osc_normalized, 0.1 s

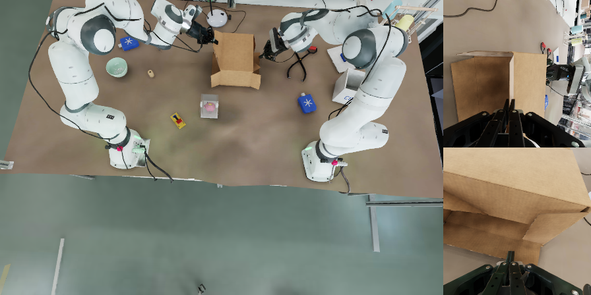R 561 -197 57, 0 65 -76, 96 20 18, 0. L 547 71 171, 0 -79 -61, 0 -61 79, 4. Camera -317 -10 1201, 26 1 -97, 6 -100 1

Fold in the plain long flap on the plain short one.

[-0.030, -0.015, -0.020, -0.019, 0.031, -0.039, 1.00, 0.000, 0.000, 0.000, 0.000, 0.000, 0.000, 1.00]
